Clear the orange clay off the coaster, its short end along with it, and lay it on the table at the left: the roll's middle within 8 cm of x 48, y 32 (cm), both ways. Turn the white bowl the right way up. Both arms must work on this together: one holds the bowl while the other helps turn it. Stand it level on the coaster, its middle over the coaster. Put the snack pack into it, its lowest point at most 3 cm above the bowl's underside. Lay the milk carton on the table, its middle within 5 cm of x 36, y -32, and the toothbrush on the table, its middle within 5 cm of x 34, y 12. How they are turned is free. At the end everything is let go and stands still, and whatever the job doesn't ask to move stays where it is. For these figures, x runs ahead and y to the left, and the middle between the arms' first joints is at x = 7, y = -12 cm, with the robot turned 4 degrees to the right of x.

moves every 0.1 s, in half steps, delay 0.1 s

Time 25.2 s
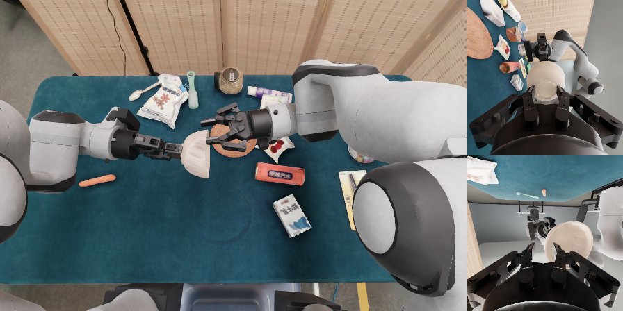C569 R481657322402498482518500402040e557568256 L469657309599501485499400491049e423559254

R495506494501504494460
R495504494499502496461
R497500492499502496476
R499498498502502496492
R500496500502500496494 L503498498
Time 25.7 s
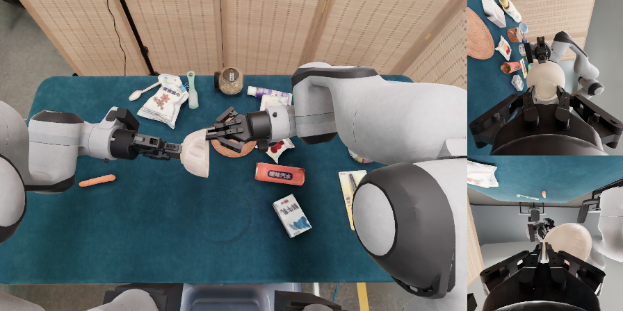C569 R480658322401499483517499401006e557567256 L468657309599501485500400491049e423559253

R500496500500500497494 L503500498
R499498498502500499494 L503500498
L502502496
L502502496
L502504496
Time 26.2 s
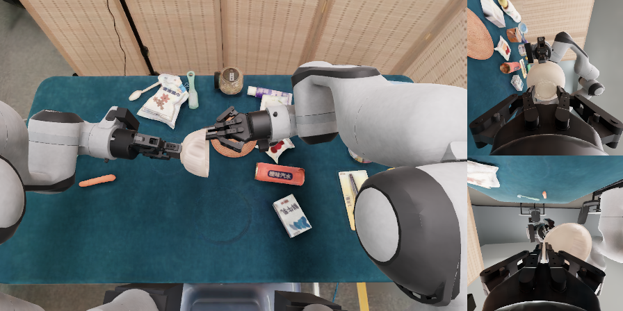C569 R480658321401501483517500401006e557566255 L468657309599501485500400491049e423559253

L503502498
L502502499
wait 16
L502502499500500500520
L502502499500500500520
L502502499500500500520
L502502499501500502513
R506498505 L470500507
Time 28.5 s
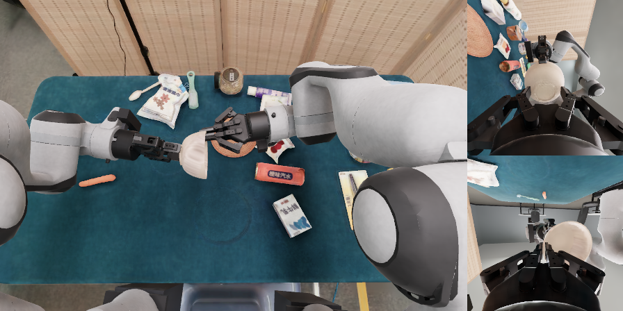C569 R479658321402501483517501402005e556566255 L469657308599501484500400493068e423559253

R508498507 L443498514
R508498507 L399510522507500512468
R509500506 L360522533512500523468
R518506514496500488494 L334542545518502541470
R527512523495500476494 L323560553521504556485
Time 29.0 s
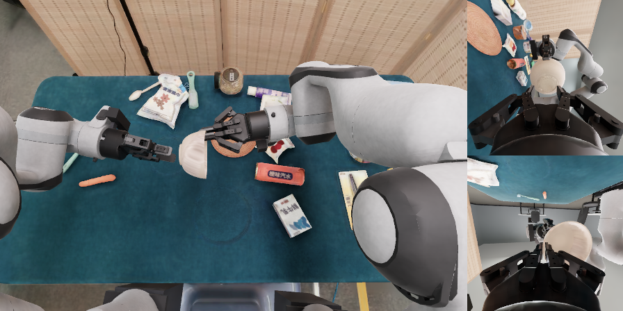C569 R480658322401502483517501401005e556566254 L456659309598512482510401490037e421559253

R540522540496500454494 L327570555523508565500
R547528547497496435494 L336568553524510569500
R549532553498496422494 L337564552525510571500
R544532557498496417494 L336562551525510571500
R535540558499496414494 L334556547526510573500
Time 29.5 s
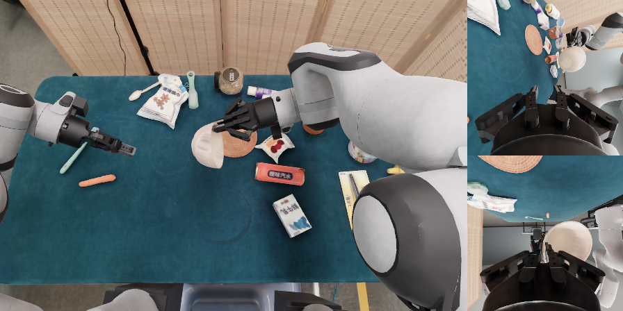C569 R489666334411542484514493401005e553564252 L422675317578560481554420474036e419558252

R529550560499496414494 L334552545526510573500
R527560564500498416494 L333552543526510573500
R528566566498498417494 L335552542525510571500
R530572572498498417494 L340556538524510569500
R532578578498500417494 L346564534524510569500
